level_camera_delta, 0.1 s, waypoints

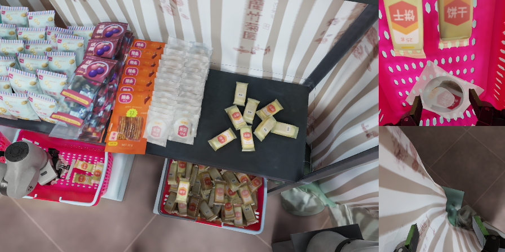R 557 507 279, -7 89 45, 98 -1 19, 88. L -570 1182 217, -11 99 2, -13 0 -99, 79. Camera 1320, 0 94 33, 100 0 0

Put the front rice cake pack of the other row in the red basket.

R500500500500500500501 L509469495500500500501
